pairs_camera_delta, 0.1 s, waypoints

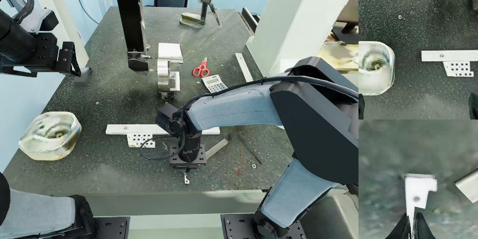R 21 158 580, -4 70 71, 100 0 5, 7. L -284 -109 412, -2 22 98, 100 0 2, 98. Camera 559, 2 -65 -76

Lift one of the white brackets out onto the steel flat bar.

R: position x=-8 y=-15 z=+4 rotation rx=+3.6 ry=-1.3 rz=+2.0 grip=-7
